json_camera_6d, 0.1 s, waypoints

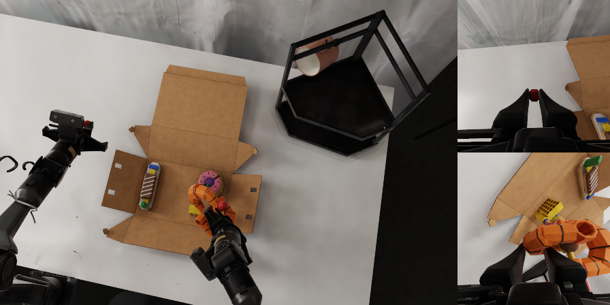R -2 187 1126, 0 -16 99, -61 -78 -13, 36. L -382 -73 1204, 14 -53 83, 97 26 1, 21. Camera 1272, 0 -28 -96
{"right": {"position": [-0.002, 0.187, 1.126], "rotation": [-0.793, 0.601, 0.102, -0.610, -0.782, -0.129], "gripper": 0.036}, "left": {"position": [-0.382, -0.073, 1.204], "rotation": [0.220, -0.804, -0.552, 0.966, 0.258, 0.008], "gripper": 0.021}}

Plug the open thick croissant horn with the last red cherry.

{"right": {"position": [-0.004, 0.187, 1.126], "rotation": [-0.790, 0.603, 0.105, -0.612, -0.779, -0.135], "gripper": 0.000}, "left": {"position": [-0.331, -0.071, 1.177], "rotation": [0.339, -0.673, -0.658, 0.906, 0.422, 0.035], "gripper": 0.000}}
